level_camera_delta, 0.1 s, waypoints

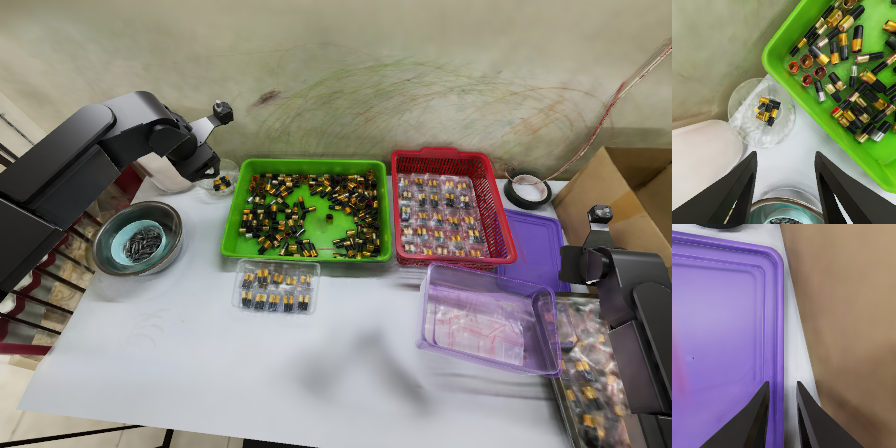R 474 560 231, 30 86 40, 95 -22 -23, 20. L -259 458 403, 7 94 33, 65 21 -73, 44. Base. Camera 593, 0 86 50, 100 0 0

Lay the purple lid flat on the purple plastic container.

R500500500501500500501 L500499501499501500501 B500500500
